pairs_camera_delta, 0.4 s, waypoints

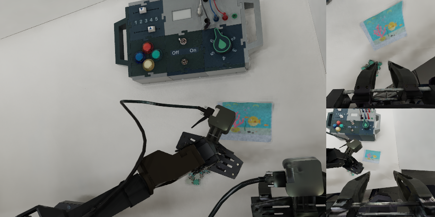R 232 123 561, 19 -44 88, 95 -13 -27, 68. L 136 111 777, 40 7 91, 82 43 -39, 30. Camera 859, -29 -7 -95

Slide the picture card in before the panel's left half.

R: position x=+0 y=+0 z=+0 | L: position x=+35 y=-51 z=-3 rotation rx=+11.4 ry=+3.6 rz=+7.1 grip=-1
